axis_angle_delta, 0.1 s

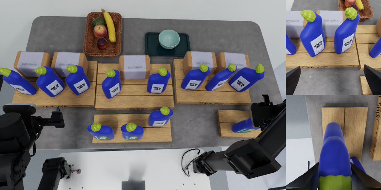R 160 -505 208, 1 -3 -100, 100 -7 2, 35. L 197 300 293, 78 -1 -62, -1 -100 -1, 87. Camera -7 8 932, 37 -7 -93, -4 -100 6

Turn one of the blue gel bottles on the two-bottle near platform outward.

right position: 0.1 0.3 -0.3; rotation: 0.88 -0.22 0.42 1.0; gripper: 0.0
left position: 0.0 0.0 0.0; rotation: -0.25 0.91 -0.32 0.1; gripper: 8.8
